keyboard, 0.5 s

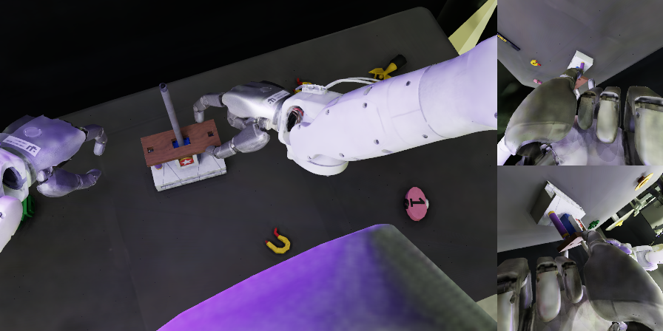R -67 684 335, -70 68 -20, 27 0 -96, 46, tips -33 -69 203, -31 -125 201, -14 -76 99, 6 -79 90, 22 -88 79. L -237 644 270, 17 98 14, 3 -15 99, 23, tips -43 80 195, -40 110 194, -18 73 100, 1 74 93, 22 80 85. Camera 789, 0 93 38, 100 0 0

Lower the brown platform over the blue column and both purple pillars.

R> f5 x46 L> z2
